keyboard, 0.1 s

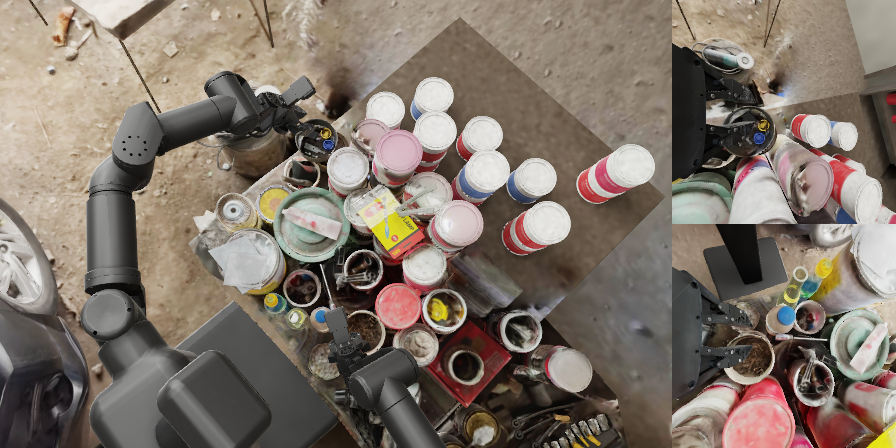R 29 1374 -20, -8 97 24, 94 0 33, 36. L -81 1374 568, 42 87 25, 50 1 -87, 39. Camera 1540, 0 98 20, 100 0 0

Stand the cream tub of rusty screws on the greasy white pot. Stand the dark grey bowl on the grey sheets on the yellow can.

R> a1 f1 x2 L> d1 f1 w2 x1
